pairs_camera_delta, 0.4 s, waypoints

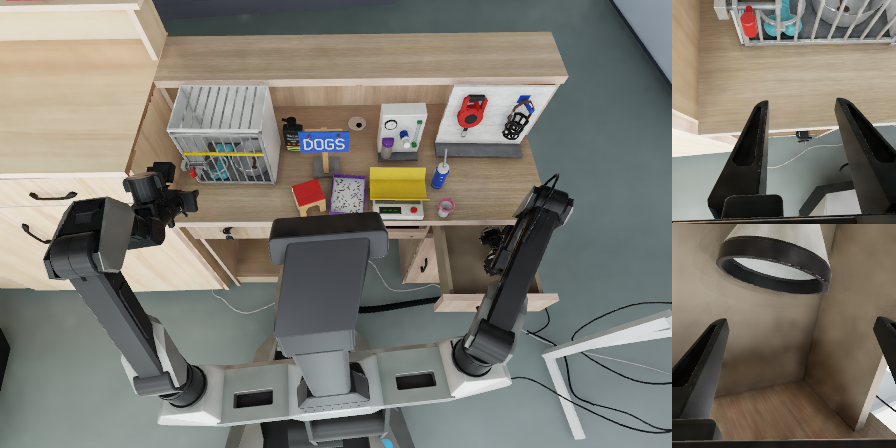R 509 119 1114, 43 11 90, 86 -36 -36, 86. L -379 -81 948, 5 -43 90, 100 2 -5, 40. Camera 997, -2 -46 -89

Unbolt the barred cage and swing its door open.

R: position x=+1 y=-2 z=-2 rotation rx=+0.3 ry=+0.5 rz=+0.1 grip=+1 | L: position x=-39 y=-50 z=+87 rotation rx=-2.1 ry=-1.7 rz=-0.6 grip=+1
